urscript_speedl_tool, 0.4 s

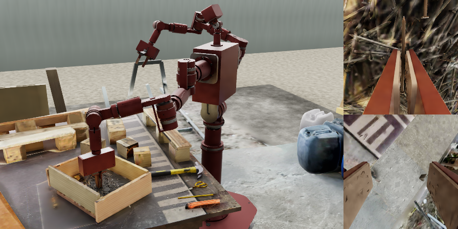R -210 508 2378, -48 85 -21, -81 -34 48, 46. L -301 780 1302, 0 100 0, 79 0 62, 3. Base. Camera 830, 0 34 94, 100 0 0

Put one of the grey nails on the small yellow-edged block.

speedl(in_tool([0.000, 0.000, 0.000, 0.00, 0.00, 0.00]), a=5) # right
rq_move(100) # right
speedl(in_tool([-0.003, 0.004, -0.118, 0.00, -0.01, 0.01]), a=5) # left
rq_move(255) # left
set_base([0.000, 0.000, 0.000])
